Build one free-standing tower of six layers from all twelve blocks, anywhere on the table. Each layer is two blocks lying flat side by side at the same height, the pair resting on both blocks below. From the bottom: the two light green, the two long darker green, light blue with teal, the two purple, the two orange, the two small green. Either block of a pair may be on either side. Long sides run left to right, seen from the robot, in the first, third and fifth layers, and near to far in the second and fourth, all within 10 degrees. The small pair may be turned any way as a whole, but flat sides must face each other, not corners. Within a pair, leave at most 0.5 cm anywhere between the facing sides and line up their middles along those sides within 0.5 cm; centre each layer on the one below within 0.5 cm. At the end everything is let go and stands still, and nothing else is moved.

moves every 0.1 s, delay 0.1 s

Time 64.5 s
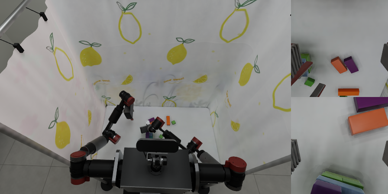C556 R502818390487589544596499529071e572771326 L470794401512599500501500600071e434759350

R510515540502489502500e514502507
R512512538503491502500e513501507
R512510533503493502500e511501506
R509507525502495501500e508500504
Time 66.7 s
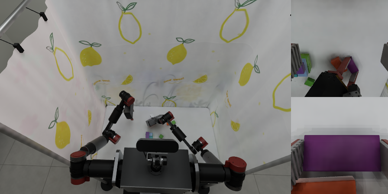C556 R509832410477586546589501545057e578772328 L470794401512599500501500600071e434759350

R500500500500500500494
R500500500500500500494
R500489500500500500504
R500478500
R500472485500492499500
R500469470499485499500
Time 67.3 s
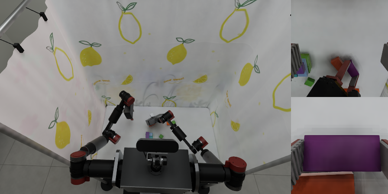C556 R508823407475586545587500550057e580773329 L470794401512599500501500600071e434759350

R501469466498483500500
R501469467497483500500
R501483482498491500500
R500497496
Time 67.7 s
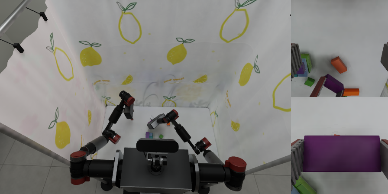C556 R507812395466587535573501568057e584774329 L470794401512599500501500600071e434759350

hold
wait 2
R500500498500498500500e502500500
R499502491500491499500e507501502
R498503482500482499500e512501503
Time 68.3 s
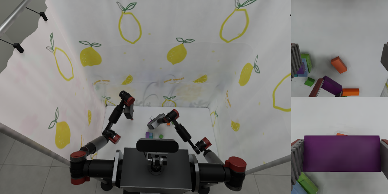C556 R507813393465588533569501572057e586775329 L470794401512599500501500600071e434759350

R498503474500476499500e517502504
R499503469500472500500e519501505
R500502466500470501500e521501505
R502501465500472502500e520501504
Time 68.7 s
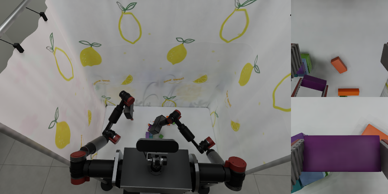C556 R506814380454587516533501594057e593775331 L470794401512599500501500600071e434759350

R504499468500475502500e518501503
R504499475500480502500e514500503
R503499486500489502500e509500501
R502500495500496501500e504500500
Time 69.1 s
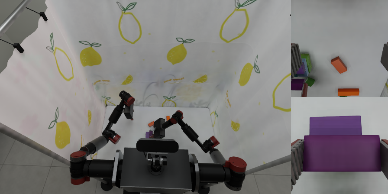C556 R507813369448586502505501600057e599775332 L470794401512599500501500600071e434759350

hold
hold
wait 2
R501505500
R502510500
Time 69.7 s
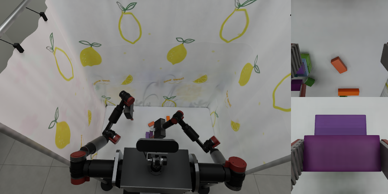C556 R507814369448586501503500600057e600776331 L470794401512599500501500600071e434759350

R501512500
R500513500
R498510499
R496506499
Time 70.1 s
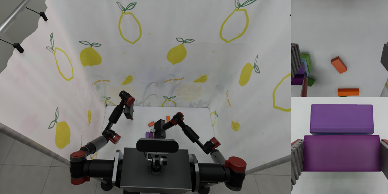C556 R507819369448586501503501600057e601777330 L470794401512599500501500600071e434759350

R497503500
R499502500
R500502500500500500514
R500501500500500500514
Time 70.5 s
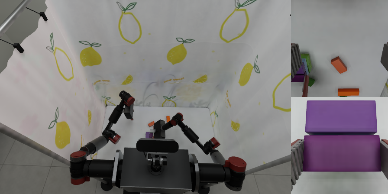C556 R507820369448586501503501600063e600777330 L470794401512599500501500600071e434759350

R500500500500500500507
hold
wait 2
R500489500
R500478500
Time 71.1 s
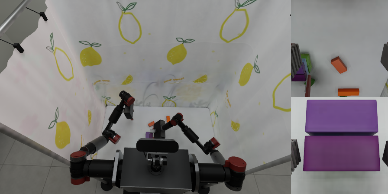C556 R507819369449586501503501600071e600777330 L470794401512599500501500600071e434759350

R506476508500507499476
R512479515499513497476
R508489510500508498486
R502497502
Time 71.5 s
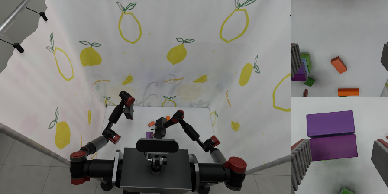C556 R509810373451587507515501599050e600775333 L470794401512599500501500600071e434759350

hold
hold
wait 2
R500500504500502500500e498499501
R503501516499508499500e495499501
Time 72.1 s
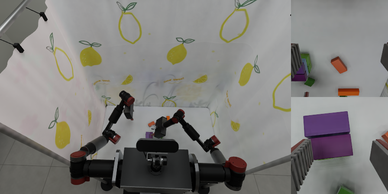C556 R510810373451587507516501599049e599774333 L470794401512599500501500600071e434759350

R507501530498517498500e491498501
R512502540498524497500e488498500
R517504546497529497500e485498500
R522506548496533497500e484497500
